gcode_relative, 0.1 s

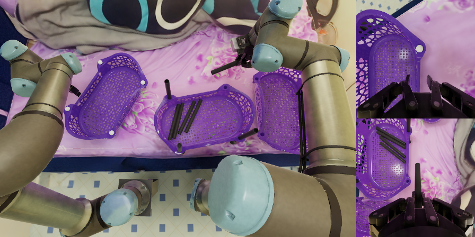R 595 -226 268, 13 7 -99, 96 25 14, 19. L 494 565 119, -6 -11 -99, 42 90 -13, 50. Camera 149 14 933, 26 2 -96, 3 -100 -1

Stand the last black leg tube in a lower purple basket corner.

T1 G91 G1 X1.1 Y0.0 Z-5.7 A-2.2 B-0.6 C1.4 S0.0
T2 G91 G1 X0.0 Y0.0 Z0.0 A0.0 B0.0 C0.0 S49.9
